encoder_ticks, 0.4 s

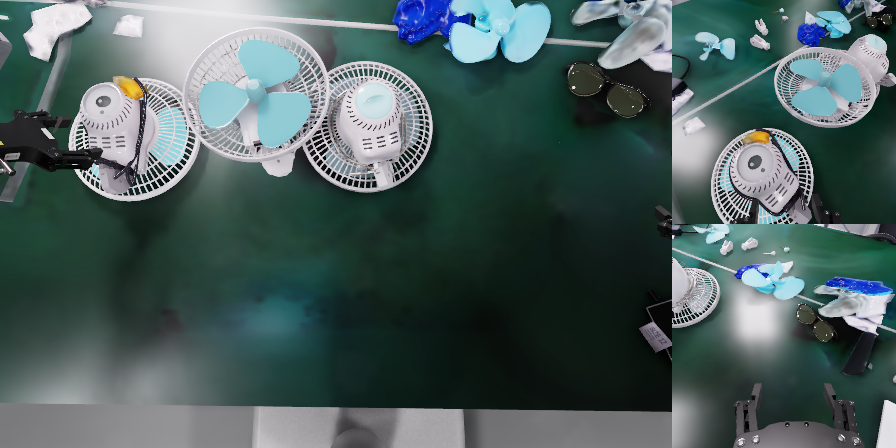R joints -22 24 47 -110 0 34 68, 371 -425 162, 76 30 -57, 38 -93 1, 70. L joints -81 85 95 -91 -55 26 -44, 460 375 178, 43 -44 -79, -71 -70 0, 62. Camera 147 -4 851, 27 4 -96, 1 -100 -4
1798,2321,2586,793,2047,2440,2818,70,1131,3013,3124,1012,1417,2345,1551,62

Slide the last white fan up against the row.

1798,2321,2586,793,2047,2440,2818,70,1129,2980,3131,1085,1481,2318,1479,68
